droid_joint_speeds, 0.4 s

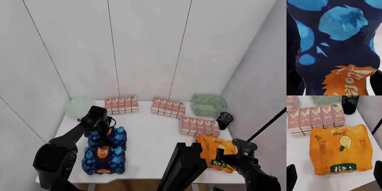R joints -23 26 -41 4 65 -6, 139 -349 274, 68 -20 -71, -29 -96 -1, 99. L joints -14 90 -64 1 61 -106, 298 237 145, 8 1 -100, 100 2 8, 91. Camera -115 51 891, 70 -2 -72, 0 -100 3

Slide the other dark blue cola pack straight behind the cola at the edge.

[0.12, 0.31, -0.13, -0.23, 0.00, -0.30, 0.40, 0.01, 0.00, 0.00, -0.02, 0.01, 0.02, 0.00]
